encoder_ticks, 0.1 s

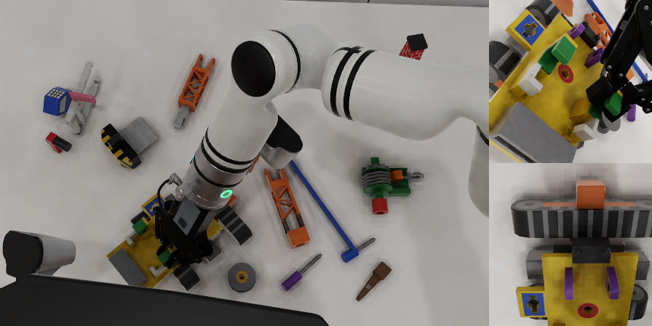R joints 73 106 31 49 -67 63 90, 245 57 85, -32 40 -86, -78 -63 -1, 12. L joints -22 -78 -9 -100 158 1 -75, 172 48 61, 14 -72 -68, -32 -68 65, 31. Camera 97 -34 756, 38 -2 -93, -4 -100 0
2881,3255,2405,2602,1280,2767,3068,12,1792,1159,1951,910,3849,2058,1194,31

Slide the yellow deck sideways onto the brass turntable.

2875,3247,2410,2589,1286,2780,3050,0,1792,1159,1951,910,3849,2058,1194,30
